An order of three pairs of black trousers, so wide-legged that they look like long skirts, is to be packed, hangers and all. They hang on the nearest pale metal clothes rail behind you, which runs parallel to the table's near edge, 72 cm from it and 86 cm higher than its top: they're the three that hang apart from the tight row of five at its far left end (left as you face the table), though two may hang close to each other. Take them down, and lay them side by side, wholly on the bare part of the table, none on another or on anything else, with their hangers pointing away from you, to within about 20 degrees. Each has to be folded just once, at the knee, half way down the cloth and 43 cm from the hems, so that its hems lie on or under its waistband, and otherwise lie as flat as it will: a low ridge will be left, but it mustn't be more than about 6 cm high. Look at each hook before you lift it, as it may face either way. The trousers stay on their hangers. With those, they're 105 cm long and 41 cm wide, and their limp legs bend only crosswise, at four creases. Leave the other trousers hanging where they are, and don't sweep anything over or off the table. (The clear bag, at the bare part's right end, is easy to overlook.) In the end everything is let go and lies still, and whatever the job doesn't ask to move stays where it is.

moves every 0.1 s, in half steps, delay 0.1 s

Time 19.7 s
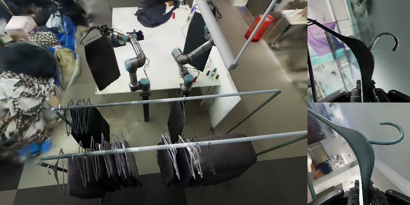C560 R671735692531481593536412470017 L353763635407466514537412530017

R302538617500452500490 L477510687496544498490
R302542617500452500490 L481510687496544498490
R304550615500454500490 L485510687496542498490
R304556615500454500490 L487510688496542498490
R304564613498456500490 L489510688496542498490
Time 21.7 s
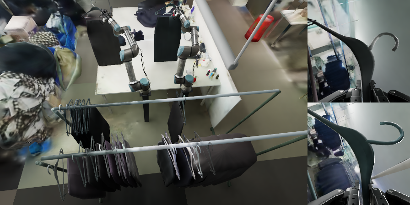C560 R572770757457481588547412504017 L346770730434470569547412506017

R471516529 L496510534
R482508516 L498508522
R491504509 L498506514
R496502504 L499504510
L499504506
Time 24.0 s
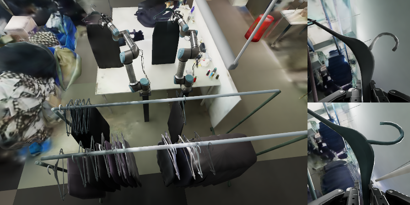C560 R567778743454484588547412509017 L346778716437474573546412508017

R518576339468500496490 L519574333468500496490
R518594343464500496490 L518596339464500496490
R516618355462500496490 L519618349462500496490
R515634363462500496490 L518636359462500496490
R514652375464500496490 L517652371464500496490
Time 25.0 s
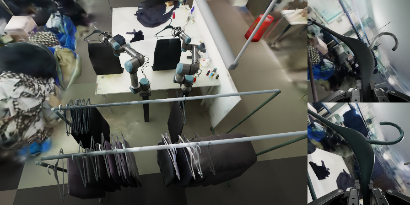C560 R571814702454515588544418537017 L351814675437502578543417537017

R509690422480500498490 L511686419482500498490
R508692426482500498490 L511688423482500498490
R508692430482500498490 L510690427484498500490
R508692430482500498490 L510692429484498500490
R507694438484500498490 L509696439484498498490
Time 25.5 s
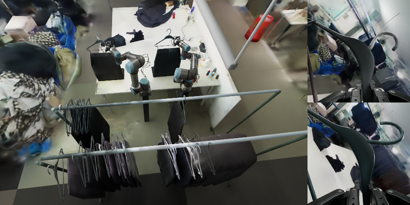C560 R572842691454525585543422546017 L352842663437511577542421545017

R508696443484500498490 L508696445484500498490
R505696456484500498490 L506696460484500498490
R504698466484500498490 L505698474482500498490
R501692492482500498490 L500688504480500498490
R498688516480500498490 L497680528480500498490
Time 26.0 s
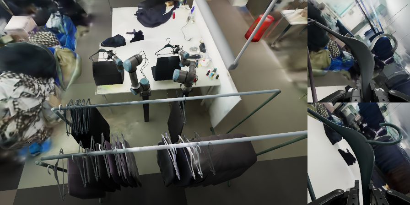C560 R573874683455533583542426553017 L353874656438519576541425552017

R494670552476500497490 L492658568476500497490
R489654579474500497490 L491642600474500497490
R485634613470500497490 L487624629470500497490
R482620639468500496490 L483608651468500498490
R481612655468500496490 L482608663466500498490
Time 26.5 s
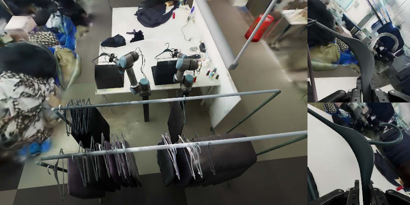C560 R573895692455543578541432561017 L352895667438528573540431560017

R480608663466500496490 L481606667464500498490
R480614663466500496490 L482614663464500496490
R480620659464500496490 L482622659464500496490
R481632651464502496490 L485632651464500496490
R482640643462502496490 L486642643462500496490
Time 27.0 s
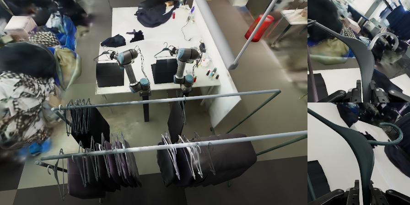C560 R570911716456557570540443572017 L349911692439542567539442572017

R483648637462502496490 L485650637462500496490
R483654631462500496490 L485654633462500496490
R484658625462500496490 L486658625462500496490
R485662619462500496490 L487662617462500496490
R486668607462500496490 L488668605462500496490
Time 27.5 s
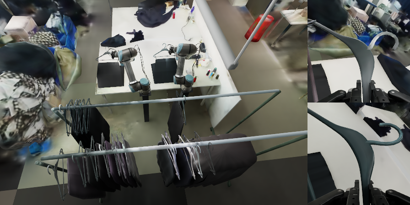C560 R567933737458570558539456581017 L347933713440555558538456582017

R487672597464500496490 L489672595464500496490
R488676587464500496490 L490678585464500498490
R491680579464500496490 L491680579464500498490
R492678572464500496490 L492676570466500498490
R493676564466500496490 L493672564466500496490
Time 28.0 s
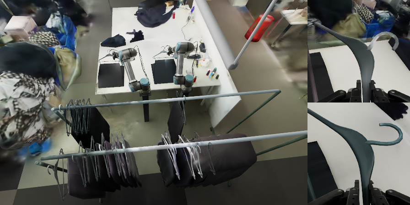C560 R565961753459581542538473588017 L345962729441567545537473589017

R494668554466500496490 L494662552468500496490
R495660546468500496490 L495652544470500497490
R496648536472500497490 L496640532474500497490
R495638528474500497490 L497628524476500497490
R496624520476500497490 L498616518480500498490
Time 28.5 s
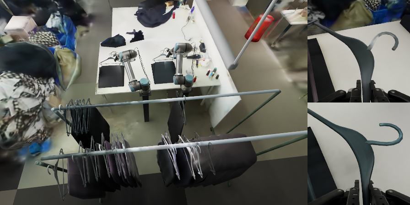C560 R565982760461587530538486591017 L344982735442574535537485592017

R496614514478500498490 L499606512482500498490
R499598510482502498490 L499592508484500498490
R500586504484502498490 L500580504488500499490
R500566502488502499490 L498564502490500499490
R500550500492500499490 L498550502492500499490
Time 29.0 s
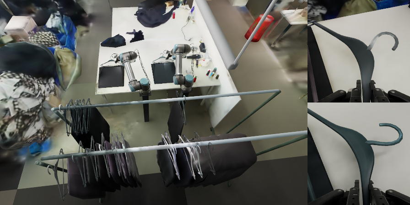C560 R564998763462590521538494592017 L344997737443577529537493593017

R500534500 L500532500
R500522498 L500520500
R500512498 L500512500
R500508498 L500506498
R500504498 L500504498
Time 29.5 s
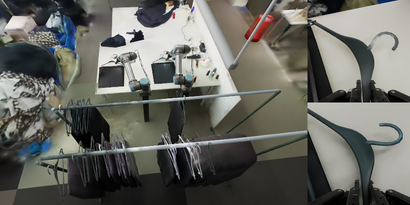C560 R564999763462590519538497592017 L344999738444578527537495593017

R500504498
hold
hold
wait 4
R500500500500500500524 L500500500500500500523
R500500500500500500524 L500500500500500500523
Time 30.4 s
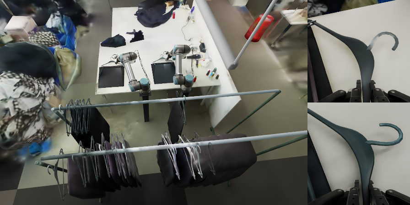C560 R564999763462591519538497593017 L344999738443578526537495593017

R500500500500500500524 L500500500500500500523
R500500500500500500524 L500500500500500500523
R500500500500500500519 L500500500500500500522
R500500500500500500505 L500500500500500500507
hold
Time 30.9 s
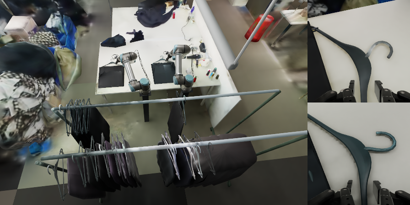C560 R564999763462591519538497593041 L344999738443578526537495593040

hold
hold
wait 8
R502492498 L506492499
R506484497 L511484495
R515462492 L528460487
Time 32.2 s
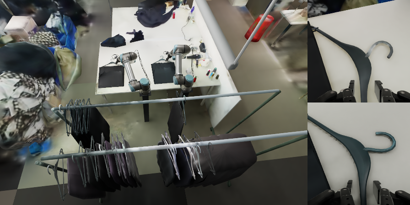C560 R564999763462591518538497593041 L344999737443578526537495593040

R523440491 L540432484502498500500
R534412486 L542394481508496503500
R538392482 L540364480512494503500
R541368478 L520326486521490506500
R539350474 L499300490529486507500
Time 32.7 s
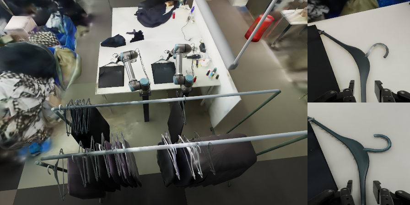C560 R568995761462591518538497593041 L349992735443578526536494593040

R535330472 L476276495537482508500
R534316470 L458260497543480511500
R529320471 L447250492547478511500
R525326471 L439244485549476512500
R519358476 L437242473551476512500
